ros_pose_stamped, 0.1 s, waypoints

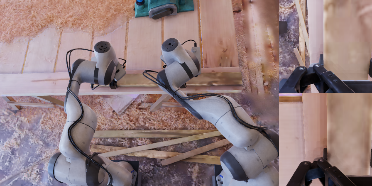R 474 -47 841, -3 -19 -98, -100 0 3, 69. L 472 321 835, -4 8 -100, 100 1 -4, 69. Camera -5 -9 1986, 33 16 -93, 5 -99 -15
right_pose: {position: {x: 0.4744, y: -0.0471, z: 0.8410}, orientation: {x: 0.705, y: -0.703, z: 0.058, w: 0.078}}
right_gripper: {position: 0.0686}
left_pose: {position: {x: 0.4722, y: 0.3205, z: 0.8347}, orientation: {x: -0.703, y: -0.710, z: -0.015, w: 0.040}}
left_gripper: {position: 0.0688}

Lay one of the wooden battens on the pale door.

right_pose: {position: {x: 0.4737, y: -0.0476, z: 0.8349}, orientation: {x: 0.709, y: -0.698, z: 0.060, w: 0.082}}
right_gripper: {position: 0.0803}
left_pose: {position: {x: 0.4682, y: 0.3150, z: 0.8342}, orientation: {x: -0.701, y: -0.712, z: -0.011, w: 0.039}}
left_gripper: {position: 0.0799}
